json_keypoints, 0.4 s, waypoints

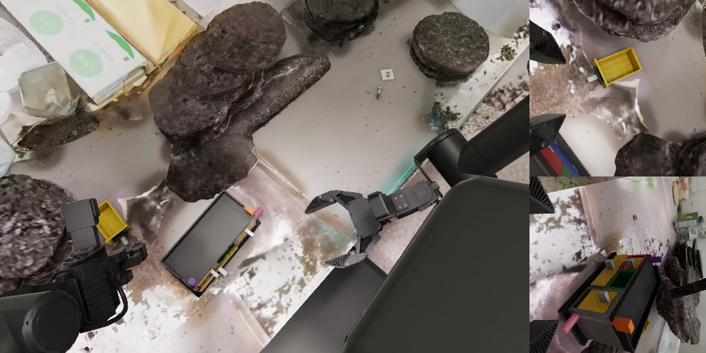R 209 -96 103, 41 79 -45, 89 -46 1, 108. L 453 195 153, 34 -13 -93, -50 -87 -6, 61. Camera 178 68 946, 22 -23 -95, -72 -69 0
{"right": {"points": [159.2, -190.9, 156.6, 151.7, -66.4, 102.5, 265.5, -125.1, 103.2]}, "left": {"points": [411.7, 211.3, 264.8, 433.0, 160.5, 150.9, 473.0, 230.3, 155.7]}}

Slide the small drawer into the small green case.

{"left": {"points": [472.0, 198.2, 177.8, 499.5, 155.9, 61.9, 506.9, 235.5, 62.1]}}
